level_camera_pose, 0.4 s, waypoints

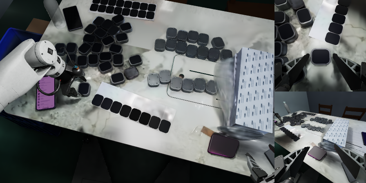R 375 653 93, -21 56 80, 97 1 25, 82. L -231 805 383, 36 93 -1, -4 0 -100, 76. Camera 835, 0 91 41, 100 0 0
R594663273479556580597501525082 L442701346536593499496500400076

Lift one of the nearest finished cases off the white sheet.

L443704346536593499496500400076
